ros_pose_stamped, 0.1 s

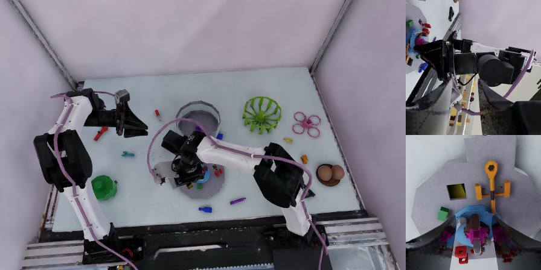R 231 37 58, -8 26 -96, 94 33 1, 40. L 353 183 207, 1 -98 -21, 3 -21 98, 29. Camera -91 5 923, 49 -2 -87, -7 -100 -1
right_pose: {position: {x: 0.2310, y: 0.0366, z: 0.0575}, orientation: {x: -0.573, y: -0.808, z: -0.085, w: 0.108}}
right_gripper: {position: 0.0395}
left_pose: {position: {x: 0.3529, y: 0.1833, z: 0.2071}, orientation: {x: 0.779, y: 0.016, z: -0.004, w: 0.627}}
left_gripper: {position: 0.0290}

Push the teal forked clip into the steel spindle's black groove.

right_pose: {position: {x: 0.2310, y: 0.0364, z: 0.0634}, orientation: {x: -0.574, y: -0.807, z: -0.088, w: 0.108}}
right_gripper: {position: 0.0400}
left_pose: {position: {x: 0.3530, y: 0.1833, z: 0.2073}, orientation: {x: 0.779, y: 0.016, z: -0.005, w: 0.627}}
left_gripper: {position: 0.0298}
